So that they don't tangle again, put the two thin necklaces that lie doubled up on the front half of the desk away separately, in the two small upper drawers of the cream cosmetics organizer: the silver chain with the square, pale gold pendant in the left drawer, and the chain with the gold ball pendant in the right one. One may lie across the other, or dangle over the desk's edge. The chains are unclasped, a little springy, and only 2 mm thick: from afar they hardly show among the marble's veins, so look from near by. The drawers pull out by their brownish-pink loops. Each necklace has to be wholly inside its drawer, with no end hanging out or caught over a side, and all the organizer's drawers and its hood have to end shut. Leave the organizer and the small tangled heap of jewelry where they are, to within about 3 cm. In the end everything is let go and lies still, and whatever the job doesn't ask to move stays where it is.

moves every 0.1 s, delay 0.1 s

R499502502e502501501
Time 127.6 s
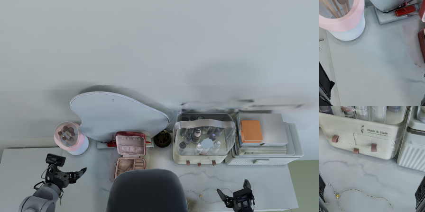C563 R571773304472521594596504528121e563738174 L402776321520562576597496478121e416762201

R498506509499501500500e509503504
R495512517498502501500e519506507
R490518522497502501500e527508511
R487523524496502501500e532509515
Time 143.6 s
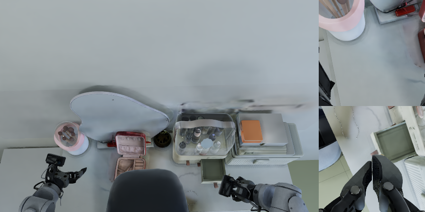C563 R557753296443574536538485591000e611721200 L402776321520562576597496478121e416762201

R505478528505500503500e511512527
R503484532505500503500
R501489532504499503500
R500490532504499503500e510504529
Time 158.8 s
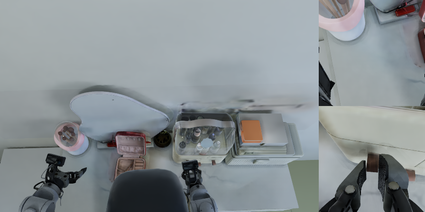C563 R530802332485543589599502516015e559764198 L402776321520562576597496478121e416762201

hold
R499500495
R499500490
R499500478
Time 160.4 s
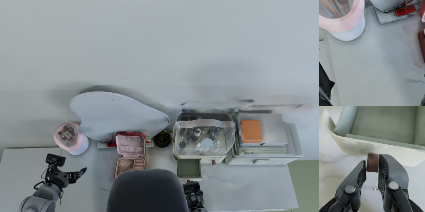C563 R530802308485543589599502516015e562747179 L402776321520562576597496478121e416762201

R500500493
R499500494
R500500496
R500500498
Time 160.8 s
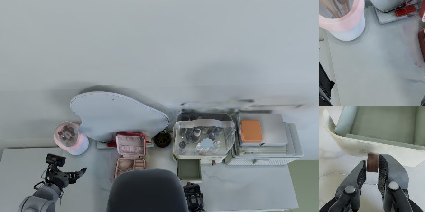C563 R530802306484543589599502516015e562745178 L402776321520562576597496478121e416762201

hold
hold
R500500499500501500524
R500500499500501500524
R500500500500500500519
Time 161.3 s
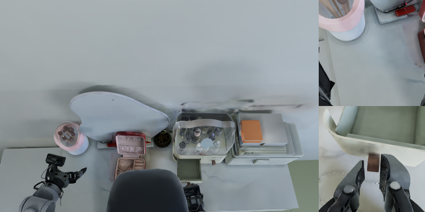C563 R530802305484543589599502516027e563744178 L402776321520562576597496478121e416762201

hold
hold
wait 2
R501498486
R501496472
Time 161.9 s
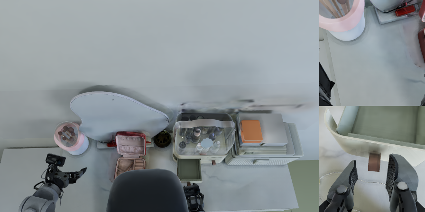C563 R530801305484542589599502516038e563744177 L402776321520562576597496478121e416762201

R495503475494495497500
R489507486489489494500
R486504493489487493494
R486503495490487493494
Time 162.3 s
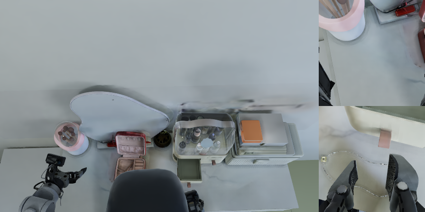C563 R527804297479552583597498526037e567739175 L402776321520562576597496478121e416762201

R485503495490486493493
R486503496490486493500
R486503496490487493495
R486503496491487493500
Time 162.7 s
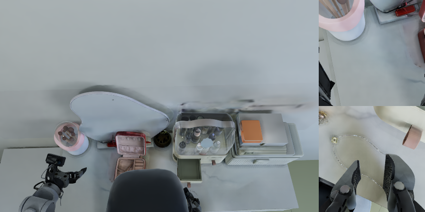C563 R521807293471568567589493545029e571744180 L402776321520562576597496478121e416762201

R486502497491487493495
R486503497490487493500
R485502497490487493495
R486502497490487493500
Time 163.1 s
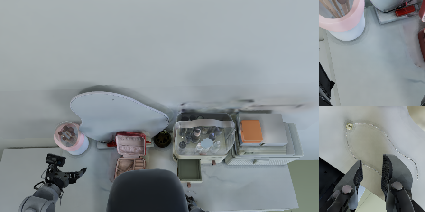C563 R516810290469581549578492562024e572753188 L402776321520562576597496478121e416762201

R490500500495492497500
R491501501496493498500
R491504495493492496500
R490502498494492496500
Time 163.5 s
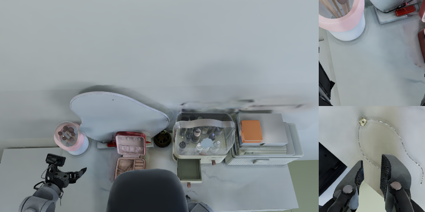C563 R512812288470588536569494572021e570760196 L402776321520562576597496478121e416762201

R492500500497495498500
R494501500497496499493
R494503497495495498493
R493502498496495497500
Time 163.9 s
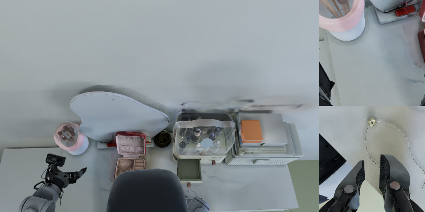C563 R510813287471591528563496578017e568764202 L402776321520562576597496478121e416762201

R492501498496494497500
R493501497496495498500e527507533
R496500500498497499500e530504527
R505502501500497497500
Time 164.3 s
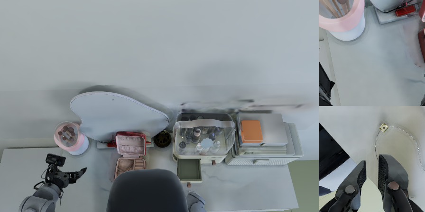C563 R506814285471594521558500581015e570767209 L402776321520562576597496478121e416762201

Re498500498
Re493500495
Re493500494
Re493500494
Re493500494
Re493500494
Re493500494
R499502501500499500500
R498505501
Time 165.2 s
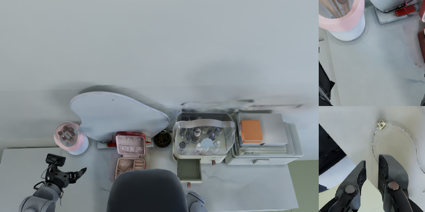C563 R507814286473594520557499582015e575767213 L402776321520562576597496478121e416762201

R497506502500499500500
R498503502e509500509
R498502503501499500500e511499511
R499504504
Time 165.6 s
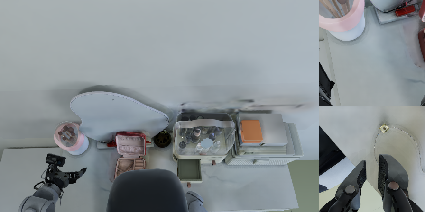C563 R506816286473594519556499583015e576767215 L402776321520562576597496478121e416762201

R498506503501498500500
R499503502
R499503502
R498505503e509499511
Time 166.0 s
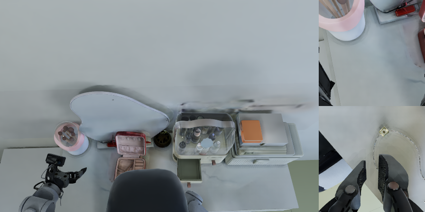C563 R506818286472594519554499584015e577767217 L402776321520562576597496478121e416762201

R497505503500499500500e510499513
R501503503
R500503502
R499505502
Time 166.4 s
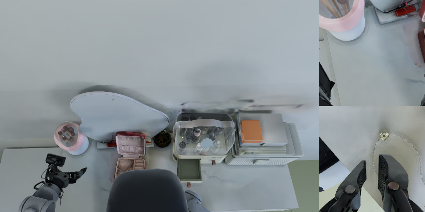C563 R505820287472594519553499585015e580767221 L402776321520562576597496478121e416762201

R499506502e508498508
R499503502e509498509
R501504502
R500505501
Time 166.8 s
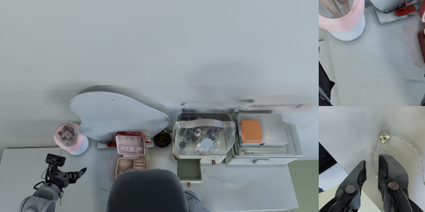C563 R505822287472594519553499585015e581767222 L402776321520562576597496478121e416762201

R500505501
R501504501
R500503501e508497507
R500503501e510497508
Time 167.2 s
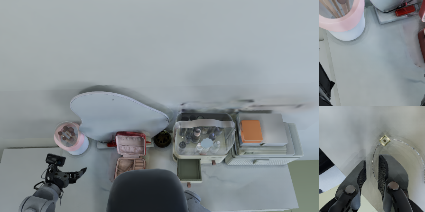C563 R505824287472594519554499584015e582767223 L402776321520562576597496478121e416762201

R501503502
R500500500
R500500500
hold
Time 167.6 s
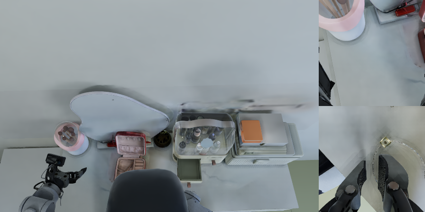C563 R504824287472594519553499585015e584766225 L402776321520562576597496478121e416762201

hold
hold
R500502500
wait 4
R500502500500500500486
R500502500500500500486
R502502501
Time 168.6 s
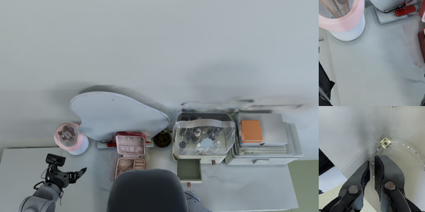C563 R504824287472594519553499585003e583766225 L402776321520562576597496478121e416762201

R501501501
R501499501
R501497501
R508486502500496500500e515494512
R513475504500492501500e524489518
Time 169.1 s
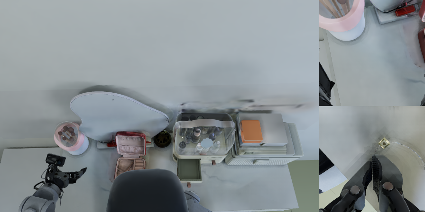C563 R504823286472594518552499585000e584766226 L402776321520562576597496478121e416762201

R517471507502490499500
R517471507502490499500
R510482506501494500500e517489514
R505494506e511493510
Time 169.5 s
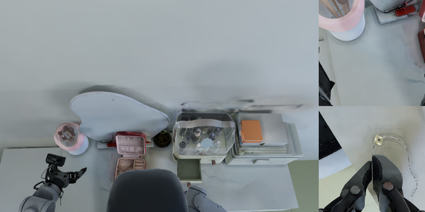C563 R510813287470594514541500591000e592762231 L402776321520562576597496478121e416762201

R501498502
hold
hold
hold
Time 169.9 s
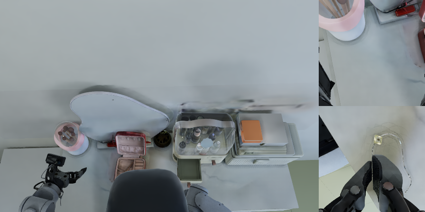C563 R511813288470594514540499592000e594761234 L402776321520562576597496478121e416762201

hold
hold
hold
hold
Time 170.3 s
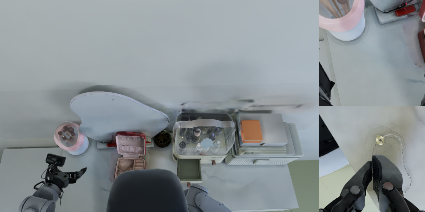C563 R510812288470594514540499592000e595760234 L402776321520562576597496478121e416762201

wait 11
R505490501500498504500
R510480502500495508500
R517466506501495508500e537466510
R517456506500495508500e539459514
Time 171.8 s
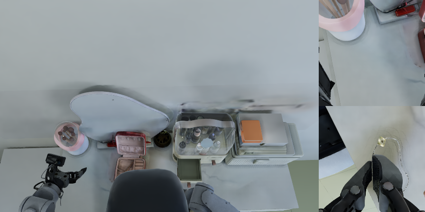C563 R511805287460591511536504593000e600755234 L402776321520562576597496478121e416762201

R521452510502495507500
R522452510502496507500
R522453508501496507500
R522453508501496508500e531428502
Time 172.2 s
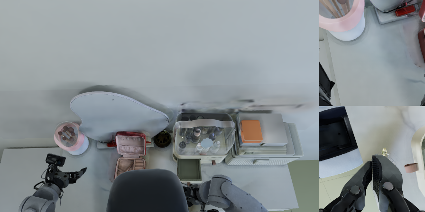C563 R517785288446584507528510596000e614738237 L402776321520562576597496478121e416762201

R523454508502497507500e521444490
R526456506503498504500
R519453508504501506500
R515452515507504507500
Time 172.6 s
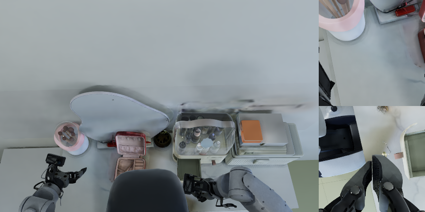C563 R525764291437577506522511597000e620723233 L402776321520562576597496478121e416762201

R513458521508503505500
R512465525508503503500e504489504
R510476530507503502500e507480510
R508485532506503502500
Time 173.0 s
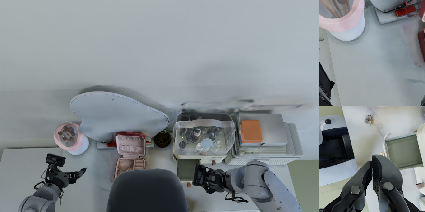C563 R529747299431571515526504597000e620724231 L402776321520562576597496478121e416762201

R506489533506503501500
R503490532506502501500
R503493527504501500500
R503496523502501498500
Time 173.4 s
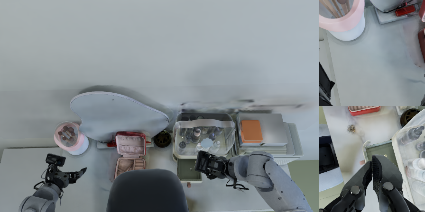C563 R530742312429567524529497596000e622716237 L402776321520562576597496478121e416762201

R502505517502499495500
R501514513503497492500
R499524506502495491500
R498532501501493490500
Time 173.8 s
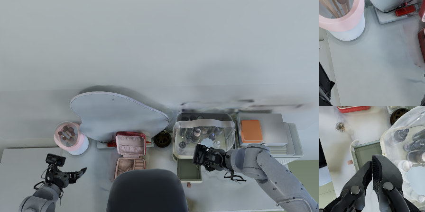C563 R530745319433570525527490596000e623704243 L402776321520562576597496478121e416762201

R498534498501493489500
R498534498501493488500
R497533498501493490500
R498533498501494490500
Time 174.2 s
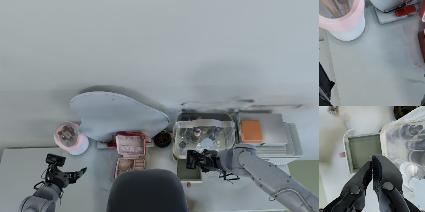C563 R528758319442578522516484597000e621693251 L402776321520562576597496478121e416762201

R500532498501496491500
R500531498501496493500
R501531498501496494500
R503531498500496493500
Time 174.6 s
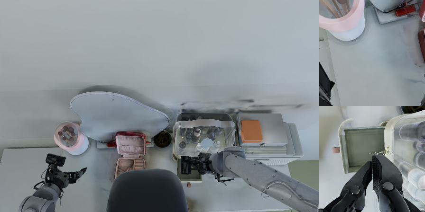C563 R528771319449583522508479598000e617688260 L402776321520562576597496478121e416762201

R504531498500497494500
R504531499501498495500
R504531498501500496500
R503531497501500497500
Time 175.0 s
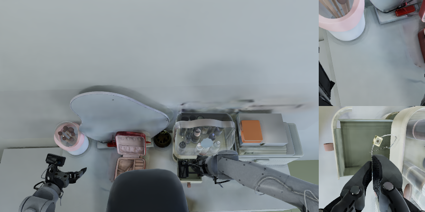C563 R529783319455586522503477597000e614687267 L402776321520562576597496478121e416762201

R502532497501500498500
R502530498500500498500
R502520497
R501516499500500498500
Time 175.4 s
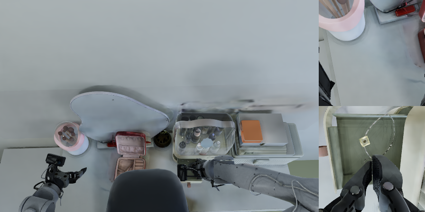C563 R529794318457587524503475597000e612690272 L402776321520562576597496478121e416762201

R500515500
R500514499501499498500
R500511500
R500509500
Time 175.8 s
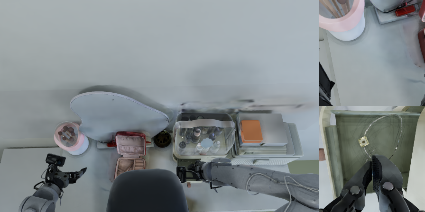C563 R529800318459588525502474597000e610691276 L402776321520562576597496478121e416762201

R500507501
R500506502501501499500
R500506502
R500507500
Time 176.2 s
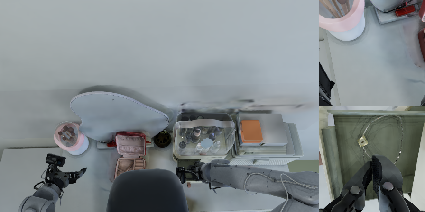C563 R529803318460588526503473596000e609693278 L402776321520562576597496478121e416762201

R501506501
R500503501
hold
hold
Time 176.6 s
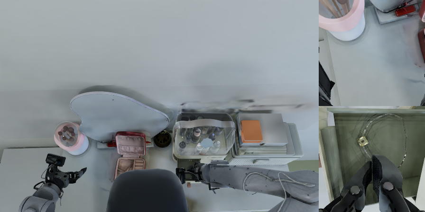C563 R530805318460588525503474596000e608693279 L402776321520562576597496478121e416762201

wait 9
R500500500501500500518
R500500500501500500518
R500500498500500500513
hold
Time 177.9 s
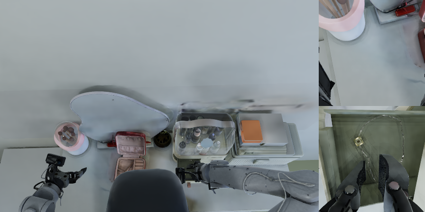C563 R529804319460588527503472596017e608694279 L402776321520562576597496478121e416762201

hold
hold
hold
R503484497508500501500
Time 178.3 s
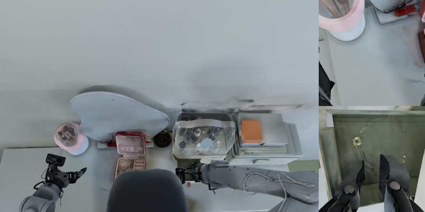C563 R529804318460588526503472596018e609694277 L402776321520562576597496478121e416762201

R505467493515499502500
R503470484517500503500
R502479482518500504500
R502492474516499505491
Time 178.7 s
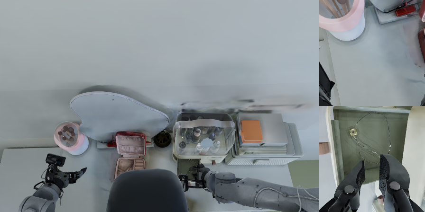C563 R531795315458579545501451587018e617695263 L402776321520562576597496478121e416762201

R503499474516500505491
R502503472516501505492
R500502475516501505500
R501505480508499502500
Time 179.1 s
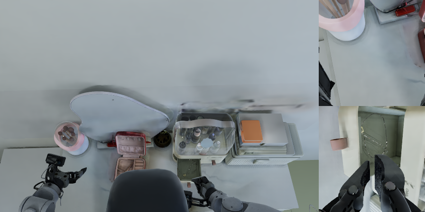C563 R532793306453561564504429571004e622704246 L402776321520562576597496478121e416762201

R502513488500501499496
R502515496499502498500
R501513499499503499500
R501511501
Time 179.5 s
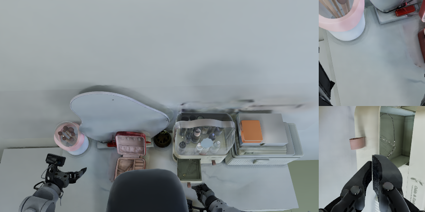C563 R533798301454560565503427569000e623709240 L402776321520562576597496478121e416762201

R501508501500502499500
R501507501
R500507500499501499500
R500507500
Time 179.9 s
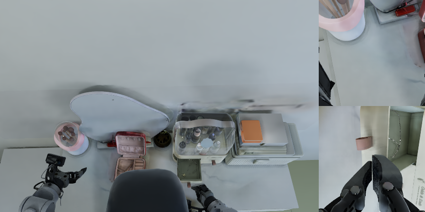C563 R533801301456561566504428569000e622717232 L402776321520562576597496478121e416762201

R500506500500501499500
R501505500
R501503500
hold
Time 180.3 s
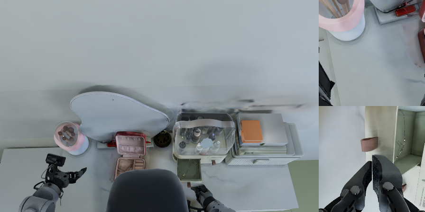C563 R533803301457561566503428569000e621720229 L402776321520562576597496478121e416762201

hold
hold
hold
hold
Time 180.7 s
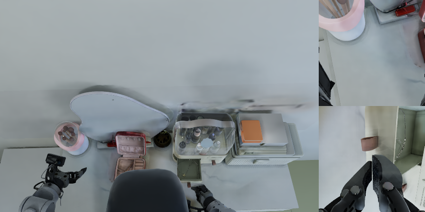C563 R533803301457562566503428569000e620721229 L402776321520562576597496478121e416762201

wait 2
R500500514
R500500528
R501498538
R501497539
R500497537
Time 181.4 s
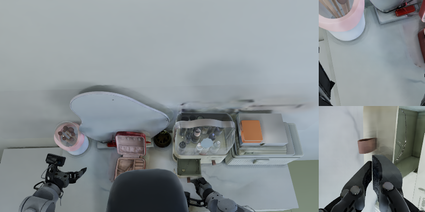C563 R533804311457563565502429570000e618728227 L402776321520562576597496478121e416762201

R500497532
R500497525501502501500
R500498520
R500498516
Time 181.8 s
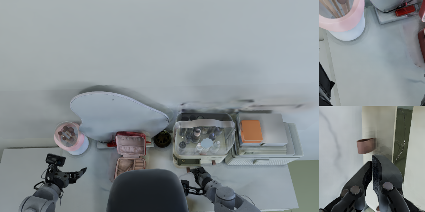C563 R533804322458562566503428570000e614737228 L402776321520562576597496478121e416762201

R500499514
R500499511
R500499509
R500499507
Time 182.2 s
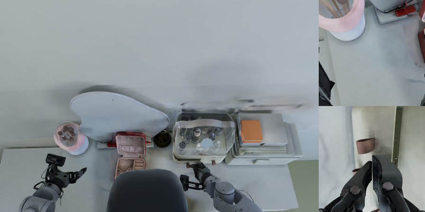C563 R533804327458562566503428569000e612740230 L402776321520562576597496478121e416762201

R500499505
R500499505
R500500506
R500500506
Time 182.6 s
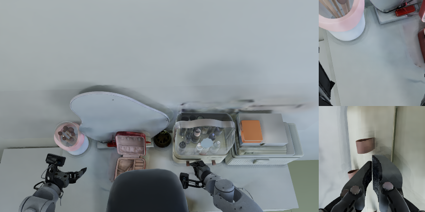C563 R533804329458562566503428569000e612742231 L402776321520562576597496478121e416762201

R500500504
hold
hold
hold
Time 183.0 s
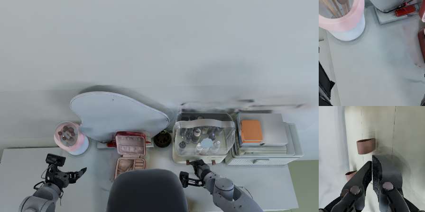C563 R533804330458562566504428569000e612741231 L402776321520562576597496478121e416762201

hold
R504493487
R509487474
R512488466
R508495477
R516489476498499498530
